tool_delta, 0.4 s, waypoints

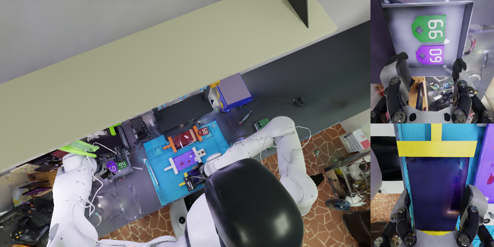R 76 1196 44, -28 95 -13, -42 0 91, 89. L -359 1058 80, 18 98 9, 40 1 -92, 68. Camera 1228, 0 96 27, 100 0 0

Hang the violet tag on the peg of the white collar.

R500501500500499500479 L497500502500499500501
